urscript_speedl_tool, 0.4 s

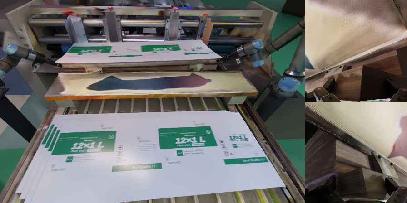R 609 691 1199, -62 67 40, -66 -17 -73, 88. L -748 693 1072, 58 67 46, -73 17 66, 88. Camera 821, 2 72 69, 100 -3 0

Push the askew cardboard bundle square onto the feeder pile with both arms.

speedl(in_tool([-0.008, -0.020, 0.015, 0.00, 0.00, 0.00]), a=5) # right
rq_move(0) # right
speedl(in_tool([-0.017, 0.036, 0.030, 0.00, 0.00, 0.00]), a=5) # left
rq_move(1) # left
